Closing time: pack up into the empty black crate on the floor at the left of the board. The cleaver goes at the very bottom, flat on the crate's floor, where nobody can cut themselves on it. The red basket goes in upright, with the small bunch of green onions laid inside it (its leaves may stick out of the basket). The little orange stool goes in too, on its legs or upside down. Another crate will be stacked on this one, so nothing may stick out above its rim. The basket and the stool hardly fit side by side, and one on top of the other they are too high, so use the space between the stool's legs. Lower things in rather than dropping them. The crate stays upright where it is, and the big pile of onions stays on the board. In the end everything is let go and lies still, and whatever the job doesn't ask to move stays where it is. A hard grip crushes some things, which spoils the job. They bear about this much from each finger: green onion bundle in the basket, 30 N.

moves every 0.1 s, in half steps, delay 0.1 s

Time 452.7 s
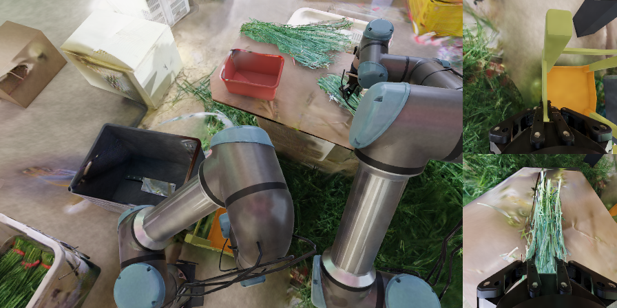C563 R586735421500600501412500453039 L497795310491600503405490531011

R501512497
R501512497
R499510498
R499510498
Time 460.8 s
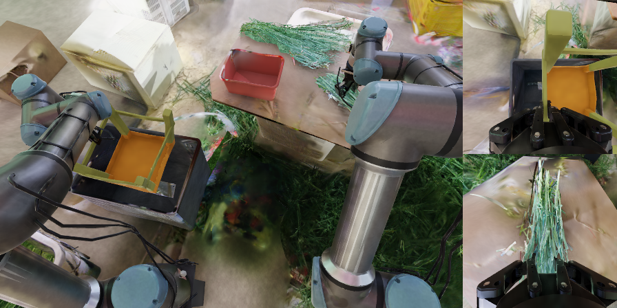C563 R583737426500600500412500453039 L353716376505600502597496475011

L504670498
L504684498
L501692497
L501696497
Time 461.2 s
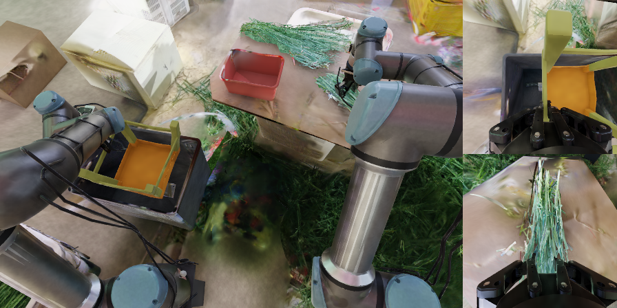C563 R583737426500600500412500453039 L353735376504600502597497475011

L500694496
L500690496
L502688495
L502684495
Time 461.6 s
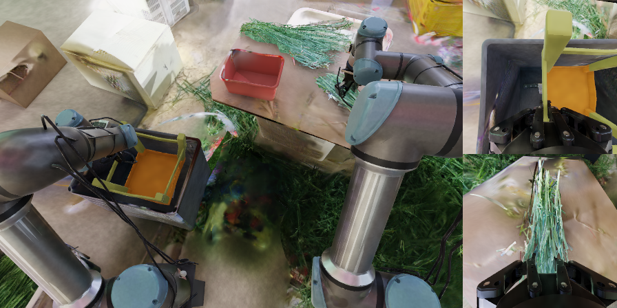C563 R583737426500600500412500453039 L353758377504600502597497475011

L502666495
L502650495
L500618496
L499592498
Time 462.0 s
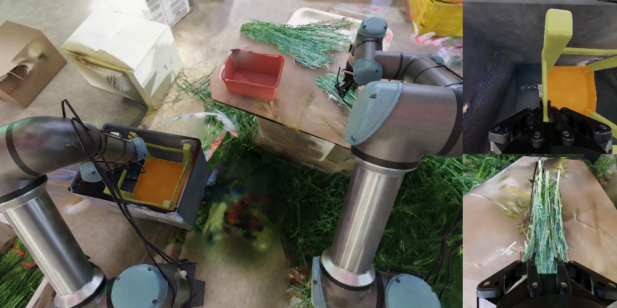C563 R583737426500600500412500453039 L353778376504600502597497475011

L499564498
L499544498
R500500500502500499495 L499526498498502501529
R500500500502500499495 L499516498498502501529
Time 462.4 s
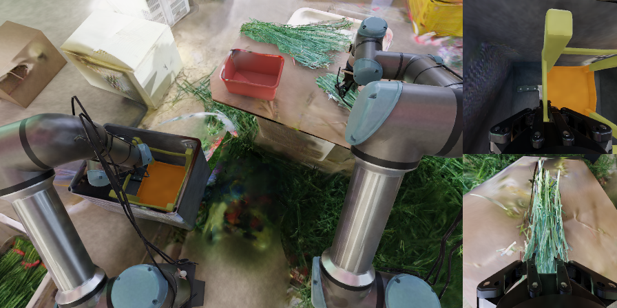C563 R583737426500600500412500453039 L353787376504600502597497475011

R500500500502500499495 L499508498498502501529
L501504497500500500529
L501504497500500500522
L501502497500500500508
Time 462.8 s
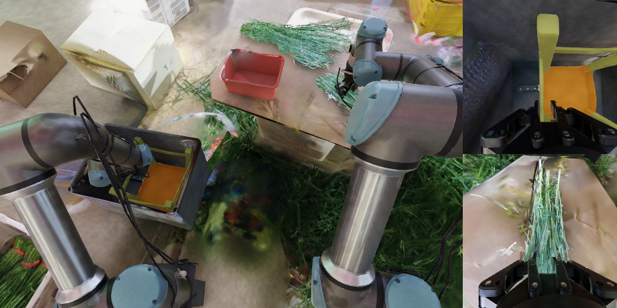C563 R583737426500600501412500453035 L353788376504600502597497475036

L501502497
hold
hold
hold
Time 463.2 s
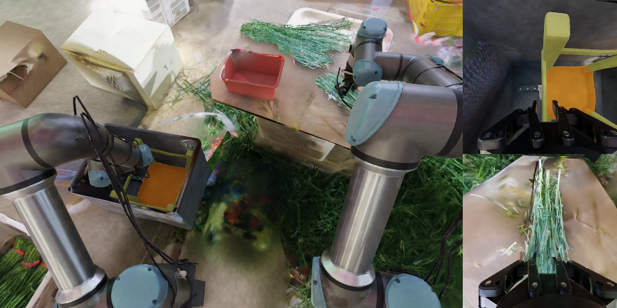C563 R583737426500600501412501453035 L353789376504600502597497475040

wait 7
R500496500 L500494500
R500494500 L500490500
R500480500 L500488500
R500466500 L500486500
R500442500 L498478501
R500422500 L498468501
R496402502 L498458501
